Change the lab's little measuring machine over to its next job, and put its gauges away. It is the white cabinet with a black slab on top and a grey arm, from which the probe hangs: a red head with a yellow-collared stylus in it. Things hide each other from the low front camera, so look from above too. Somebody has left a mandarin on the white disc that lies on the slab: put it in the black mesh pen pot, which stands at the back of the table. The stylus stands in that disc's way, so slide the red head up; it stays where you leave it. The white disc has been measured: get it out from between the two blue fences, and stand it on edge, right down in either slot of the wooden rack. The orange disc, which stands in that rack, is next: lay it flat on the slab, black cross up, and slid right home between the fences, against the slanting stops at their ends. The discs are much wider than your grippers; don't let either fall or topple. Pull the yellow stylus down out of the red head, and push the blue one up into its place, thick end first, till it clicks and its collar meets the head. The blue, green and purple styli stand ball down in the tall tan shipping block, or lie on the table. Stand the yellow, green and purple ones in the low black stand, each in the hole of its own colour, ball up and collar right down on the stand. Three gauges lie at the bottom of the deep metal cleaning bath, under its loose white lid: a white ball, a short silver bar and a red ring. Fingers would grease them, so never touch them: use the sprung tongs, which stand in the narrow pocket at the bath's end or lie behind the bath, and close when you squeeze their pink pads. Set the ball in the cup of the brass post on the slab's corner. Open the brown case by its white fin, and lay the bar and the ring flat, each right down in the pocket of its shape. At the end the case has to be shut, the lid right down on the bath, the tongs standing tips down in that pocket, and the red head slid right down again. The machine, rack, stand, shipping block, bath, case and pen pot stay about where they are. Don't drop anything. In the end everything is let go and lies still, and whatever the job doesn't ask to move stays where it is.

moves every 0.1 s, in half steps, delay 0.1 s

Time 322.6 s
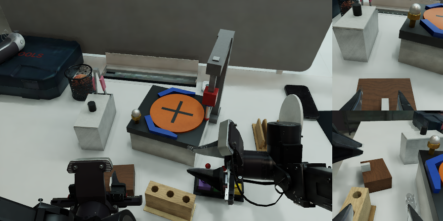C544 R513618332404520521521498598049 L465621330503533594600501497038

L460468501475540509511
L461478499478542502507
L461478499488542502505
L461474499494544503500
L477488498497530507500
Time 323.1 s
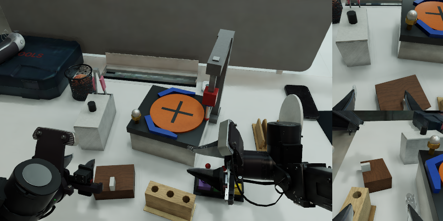C544 R513618332404520521521498598049 L454612331529544585595496470049

L499500494499516506500
L507510495497508507500
L504506497
L502504500
hold
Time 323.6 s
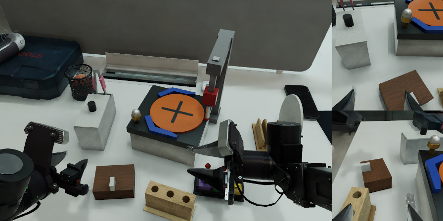C544 R513618332404520521521498598049 L454612330533545583593499464049

hold
hold
hold
hold
hold
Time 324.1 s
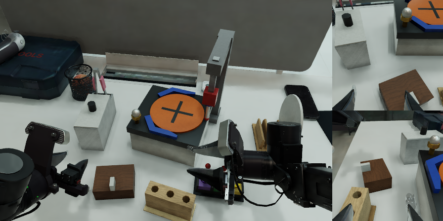C544 R513618332404520521521498598049 L454612330533546582593499463049

hold
hold
hold
hold
hold
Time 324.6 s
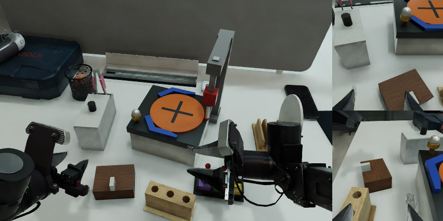C544 R513618332404520521521498598049 L454613330533546582593499463049

hold
hold
hold
hold
hold
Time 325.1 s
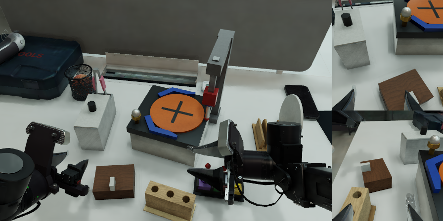C544 R513618332404520521521498598049 L454613330533546582593499463049

hold
